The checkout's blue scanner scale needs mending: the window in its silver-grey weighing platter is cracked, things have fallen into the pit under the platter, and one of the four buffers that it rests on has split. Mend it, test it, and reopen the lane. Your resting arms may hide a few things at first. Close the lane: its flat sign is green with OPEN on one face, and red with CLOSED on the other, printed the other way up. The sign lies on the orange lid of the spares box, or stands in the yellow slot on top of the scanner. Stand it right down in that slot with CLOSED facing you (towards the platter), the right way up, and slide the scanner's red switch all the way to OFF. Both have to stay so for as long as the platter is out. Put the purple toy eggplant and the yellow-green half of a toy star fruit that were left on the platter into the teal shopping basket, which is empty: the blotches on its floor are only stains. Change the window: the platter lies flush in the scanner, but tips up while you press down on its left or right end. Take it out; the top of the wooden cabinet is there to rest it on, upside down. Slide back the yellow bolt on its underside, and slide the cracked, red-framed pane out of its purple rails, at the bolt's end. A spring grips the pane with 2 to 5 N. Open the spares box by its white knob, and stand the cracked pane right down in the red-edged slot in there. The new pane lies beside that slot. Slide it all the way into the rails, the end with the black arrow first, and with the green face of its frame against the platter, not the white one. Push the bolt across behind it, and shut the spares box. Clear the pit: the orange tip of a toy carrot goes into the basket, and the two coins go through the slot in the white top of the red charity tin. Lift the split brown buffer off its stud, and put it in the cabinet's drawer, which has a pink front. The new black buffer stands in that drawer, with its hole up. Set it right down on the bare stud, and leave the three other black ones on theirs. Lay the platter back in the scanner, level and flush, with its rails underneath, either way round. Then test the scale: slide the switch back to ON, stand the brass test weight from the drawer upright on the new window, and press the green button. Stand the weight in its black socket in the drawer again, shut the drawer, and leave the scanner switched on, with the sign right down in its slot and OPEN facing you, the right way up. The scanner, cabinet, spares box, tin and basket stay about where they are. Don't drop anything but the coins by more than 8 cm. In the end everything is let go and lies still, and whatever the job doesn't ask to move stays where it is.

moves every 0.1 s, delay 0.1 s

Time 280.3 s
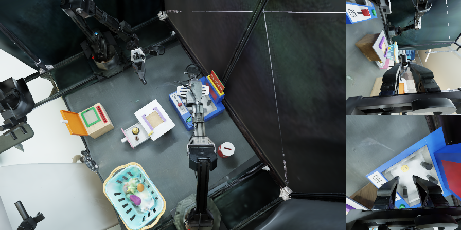C573 R520783362500599517600500500036 L464745367532500405499400499018

hold
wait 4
R500505501
R500508502
R500516504
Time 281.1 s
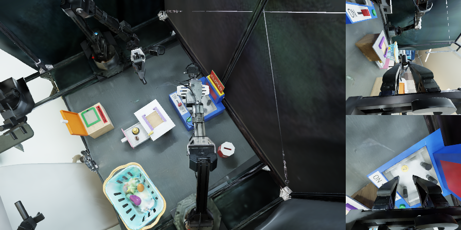C573 R520782362500598518600500500036 L464745367532500405499400499018

R500522505
R500523503
R500523503
R499521503
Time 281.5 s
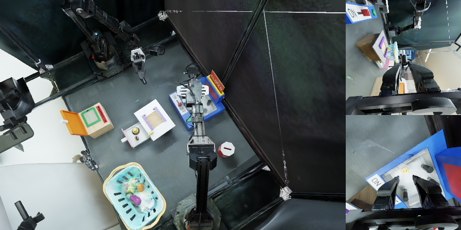C573 R520785364500598519600500500036 L464745367532500405499400499018

R499521502
R499518502
R499518502
R499515501
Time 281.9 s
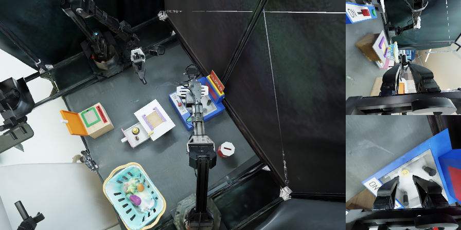C573 R520788364500598519600500500036 L464745367532500405499400499018

R499513501
R499511500
R499511500
R499511500
R499511500
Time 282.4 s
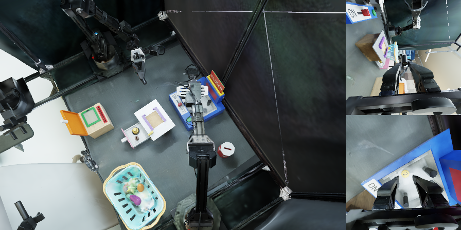C573 R520789365500598519600500500036 L464745367532500405499400499018

R499510499
R499508499
R500506500
R499507499
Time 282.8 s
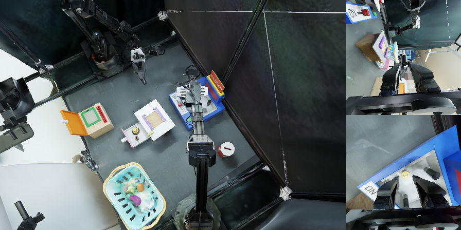C573 R520791365500598518600500500036 L464745367532500405499400499018

R499507499
R499507499
R499507497
R499505498
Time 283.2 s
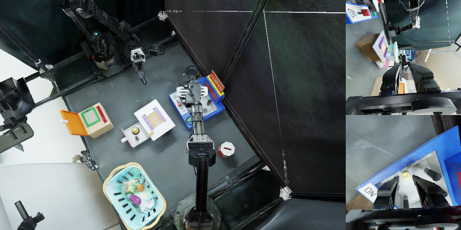C573 R520792365500598518600500500036 L464745367532500405499400499018

R499505497
R499504497
R499504497498500500495
R499505497498500500495
R500503498499500500490
R500500499500500500490
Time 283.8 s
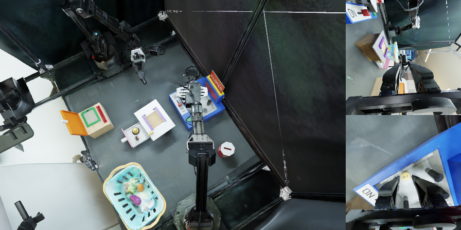C573 R520793365500599517600500500030 L464745367532500405499400499018

R501500500500500500490
R500500499499500500490
R500500500500500500495
R500500500500500500495
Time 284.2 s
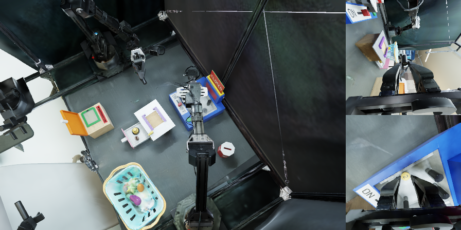C573 R520793365500599517600500500027 L464745367532500405499400499018

R500500500500500500495
R500500500500500500505
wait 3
R500496499
R500492498
R500482497
R500473495
R500461496503500499500
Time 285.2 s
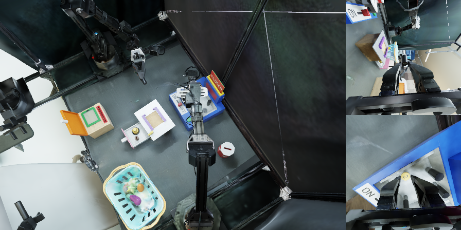C573 R520792363500599515600500500027 L464745367532500405499400499018

R501455497505499499500
R505454493511499497500
R507456489515498494500
R513458483520497492500
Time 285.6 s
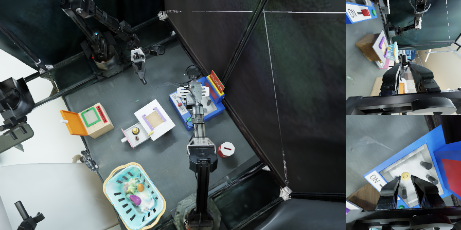C573 R522781360503597523600496501027 L464745367532500405499400499018

R515463477521497492500
R519470472522497493500
R521475470522497493500
R516482479516498495500
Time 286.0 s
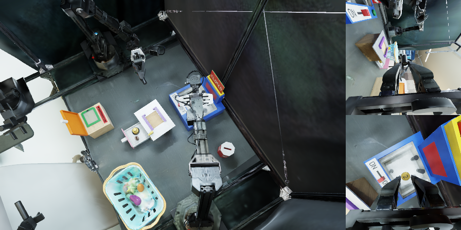C573 R526772351510589545599486504027 L464745367532500405499400499018

R519487478515498496500
R522488473517498497500
R519489478515498498500
R521490477515499498500
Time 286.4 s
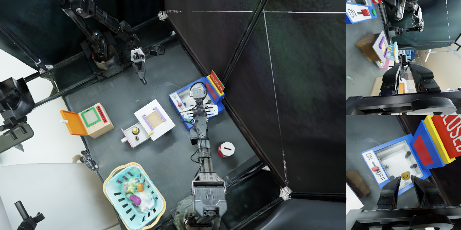C573 R532768342512579561598482505027 L464745367532500405499400499018

R521492472516499499500
R518493476514499499500
R520494474515500500500
R521496471517501500500
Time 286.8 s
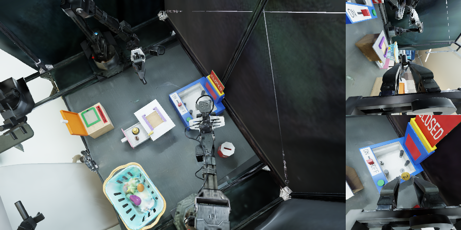C573 R537766333512567573598479504027 L464745367532500405499400499018

R519498473514501500500
R521499472514503500500
R521500469515503501500
R521501471514503501500
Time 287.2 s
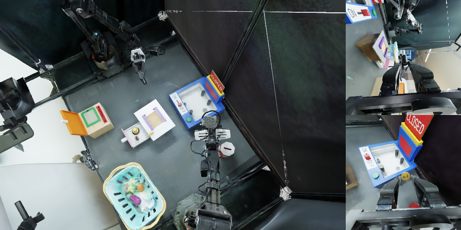C573 R544765323513553584598479499027 L464745367532500405499400499018

R521502469514503501500
R520504467514503501500
R520504468513504502500
R520506467512505504500
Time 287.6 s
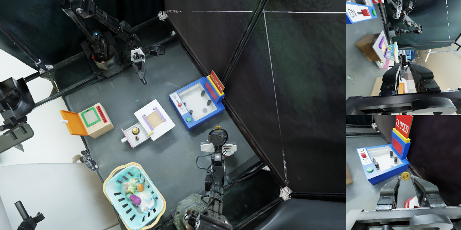C573 R550765314515540591598479493027 L464745367532500405499400499018

R519508467511506506500
R518510469510506506500
R511511479505504505500
R508512483504503506500
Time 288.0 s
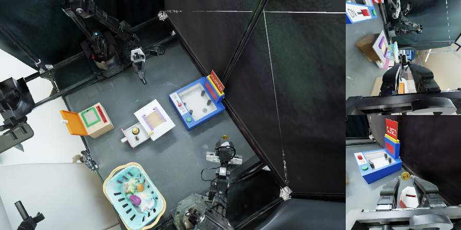C573 R557765304519527594597484485027 L464745367532500405499400499018

R506514485503503507500
R509514484503504508500
R506514486502503508500
R504513488502502507500
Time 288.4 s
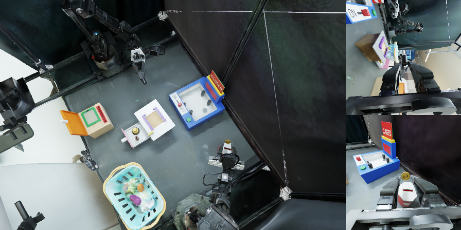C573 R560767299521523595598491481027 L464745367532500405499400499018

R503512488502502506500
R502510491500502505500
R501511492500502505500
R501512492500502506500
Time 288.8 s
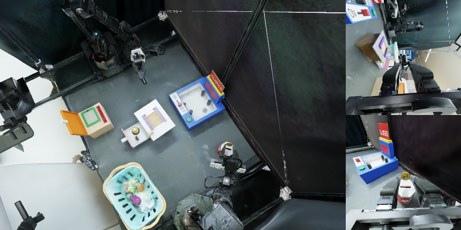C573 R561768297522521595598494479027 L464745367532500405499400499018

R502513491501502506500
R501511492500502506500
R500509494500501504500
R498508496499501503500
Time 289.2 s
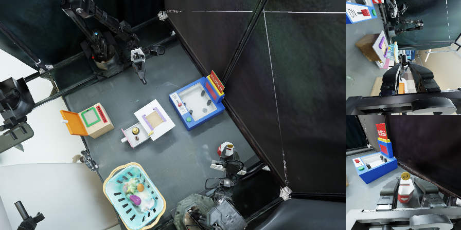C573 R562770296523519595597498477027 L464745367532500405499400499018

R499508496499501503500
R498508496498501503500
R497507496498500503500
R498505497
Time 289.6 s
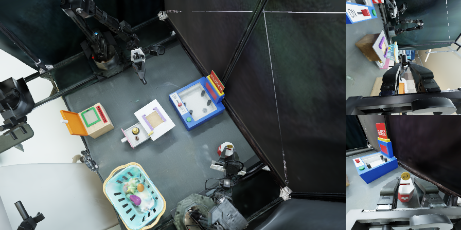C573 R562770295522520595597499477027 L464745367532500405499400499018

R500504498
R500503499
hold
hold
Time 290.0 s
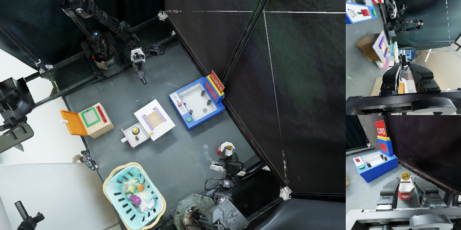C573 R562771295522521595597500477027 L464745367532500405499400499018

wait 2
R500501500
R500503500
R499506500
R499507500501501499500
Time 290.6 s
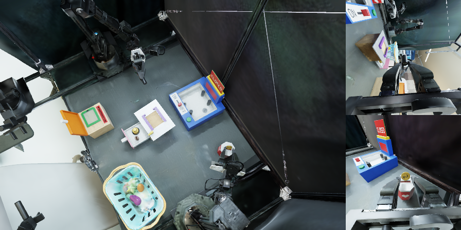C573 R562772295522522595597501477027 L464745367532500405499400499018

R499505500
R498504501
R497504502
R497503502
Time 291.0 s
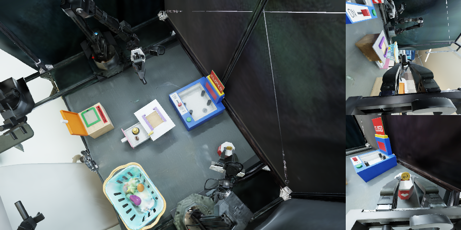C573 R563774295524521595597501475027 L464745367532500405499400499018

R497502501
R497501501
R498500501
R497500501499499499514
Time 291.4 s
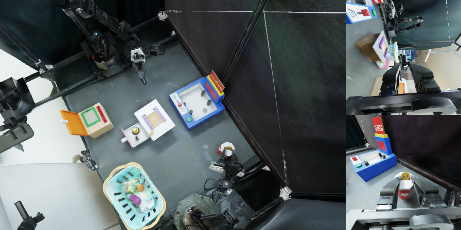C573 R562775295524521595597501475027 L464745367532500405499400499018

R498500501499500499511
R498499501500500500507
hold
hold
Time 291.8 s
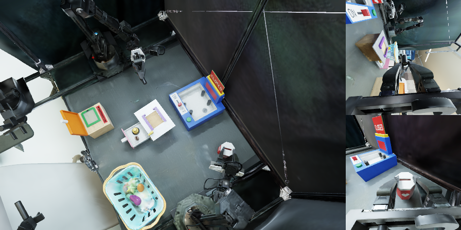C573 R562775295524521595597501475037 L464745367532500405499400499018

hold
hold
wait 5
R500495500
R499490501
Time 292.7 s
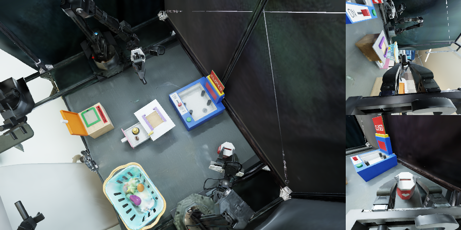C573 R562775295524521595597501475037 L464745367532500405499400499018

R499482502498498496500
R499479503497497492500
R498481506494496486500
R497486509492495483500
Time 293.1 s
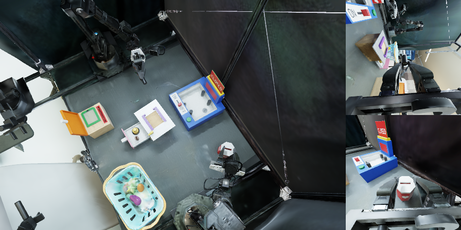C573 R561769295523523594597493478037 L464745367532500405499400499018

R496490512491493481500
R499491514492492480500
R499492515492492480500
R499492517491492480500
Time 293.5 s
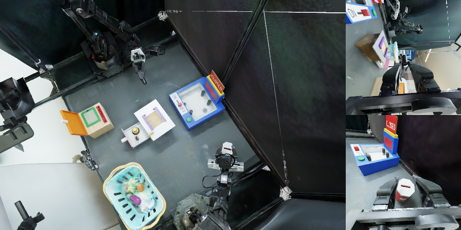C573 R558767298520529593594469489037 L464745367532500405499400499018

R497493518491492480500
R497493518491492481500
R497494518491492482500
R498494518490492482500
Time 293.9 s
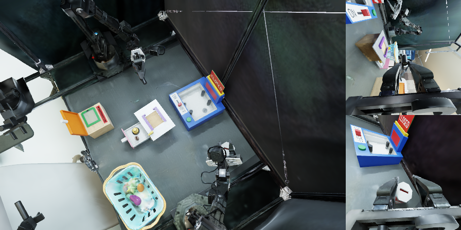C573 R556767302518536592586449503037 L464745367532500405499400499018

R497494519490491481500
R497494519491491481500
R497494520491491482500
R497494520490491483500
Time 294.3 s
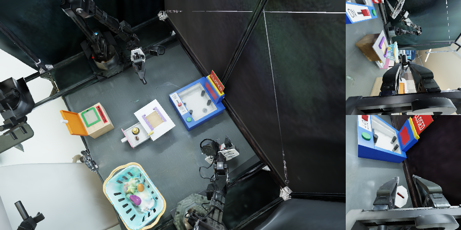C573 R554767307516546588569431523037 L464745367532500405499400499018

R497494520490491483500
R497494520490491483500
R496495520489491483495
R496497520489491484495
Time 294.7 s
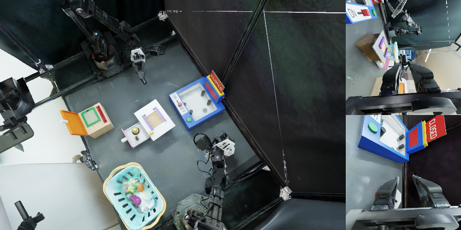C573 R552767311517554582549423541036 L464745367532500405499400499018

R496498520488491484490
R497498520488491484490
R496497521488490485490
R495498520488490485490
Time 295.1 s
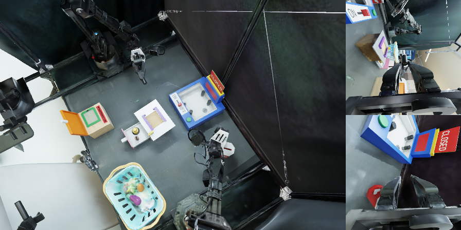C573 R550768315518563576531423556025 L464745367532500405499400499018

R495498521488490485490
R495498521488490485490
R495497521488490485492
R495498521487489485494
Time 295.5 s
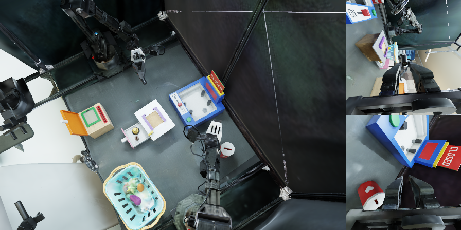C573 R548769321521572566506431572009 L464745367532500405499400499018

R495498521487489485495
R496498521486490486495
R495499521486490486500
R494499521486490487500
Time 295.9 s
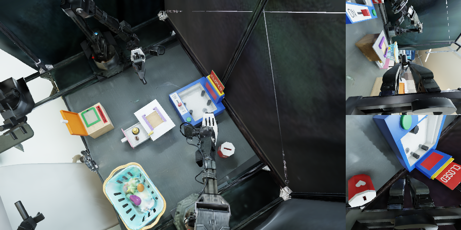C573 R546770326526579555485447583000 L464745367532500405499400499018

R495499521486490487500
R495499521485490487500
R494499521485490488505
R495499521484490488500
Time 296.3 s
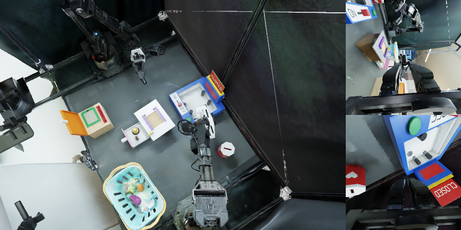C573 R544771330532584545469465588000 L464745367532500405499400499018

R495499521484490489500
R495500521484490489500
R495501520483491490500
R494501520483491491500
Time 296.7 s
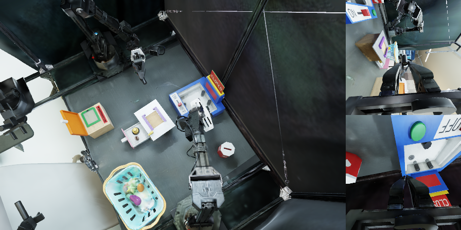C573 R542773336539587529453492588000 L464745367532500405499400499018

R495501520482491492500
R497502520482491492500
R497503520482491493500
R497504519481491494500
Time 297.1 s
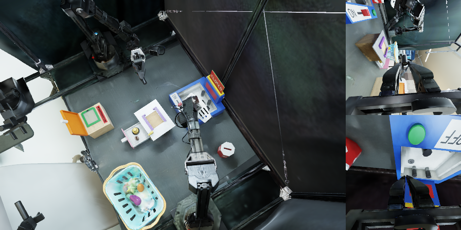C573 R541776342545588512444517581000 L464745367532500405499400499018

R499506517481492495500
R501505514483494496500
R501502511488496498500
R503501508490497499500
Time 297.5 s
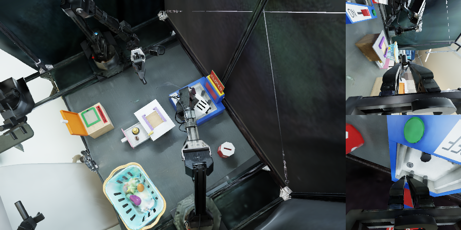C573 R541780346549587496439537570000 L464745367532500405499400499018

R503500507491497499500
R504500505491497499500
R504498505492497500500
R504496505495498500500
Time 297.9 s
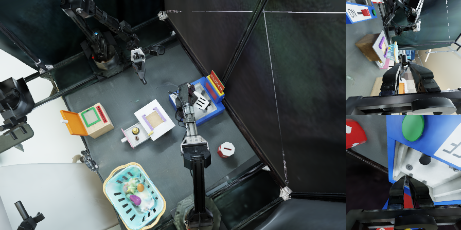C573 R540783347549586488436545562000 L464745367532500405499400499018

R506496504495499500500
R507496504495499500500
R507495503496500500500
R506493503
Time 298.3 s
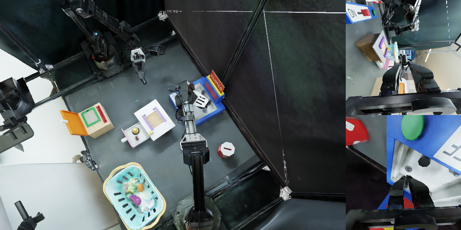C573 R540785347550585482435550558000 L464745367532500405499400499018

R506491503
R506491503
R506491503
R507491503
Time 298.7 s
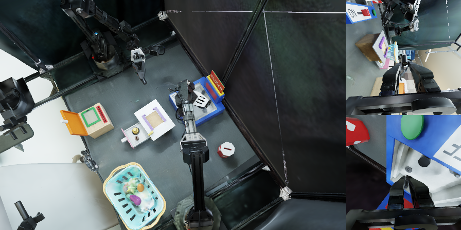C573 R541784347549585482435550558000 L464745367532500405499400499018

R505492502
R504494502
R501496501
R500497501
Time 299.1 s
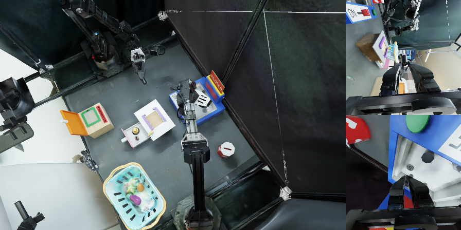C573 R542783348549585482436550558000 L464745367532500405499400499018

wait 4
R500501500
R502503499
R506509498
R508514496
R511513495
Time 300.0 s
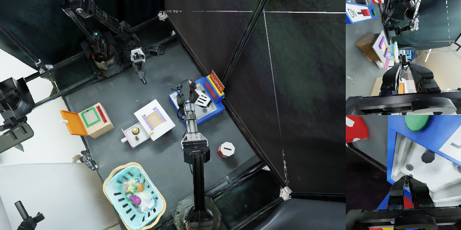C573 R543785348549585483435549557000 L464745367532500405499400499018

R512511495
R510509495
R509506496
R507503496
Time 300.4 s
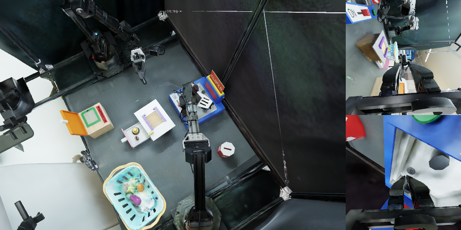C573 R546789347549585482435550557000 L464745367532500405499400499018

R505501497
R504499497
R503498498
R503497498
